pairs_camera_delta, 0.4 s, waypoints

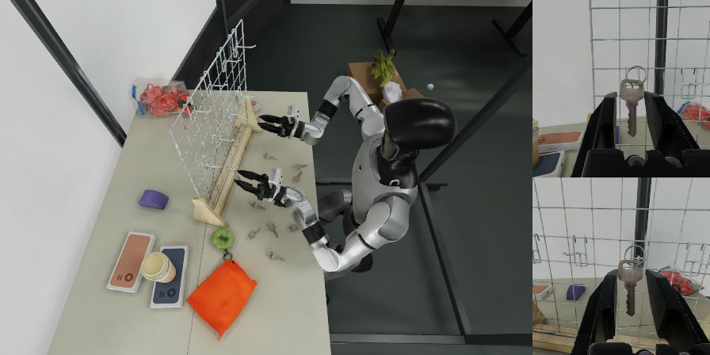R -15 -180 848, -96 -22 -16, 12 -86 50, 24. L -74 -4 744, -90 -39 -21, 24 -82 52, 24. Camera 885, 0 -52 -85

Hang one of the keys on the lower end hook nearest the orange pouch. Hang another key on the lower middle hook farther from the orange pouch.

R: position x=-1 y=-7 z=-9 rotation rx=-0.6 ry=-1.9 rz=+1.3 grip=-5 | L: position x=+3 y=-8 z=-8 rotation rx=+1.4 ry=-1.0 rz=+1.9 grip=-5
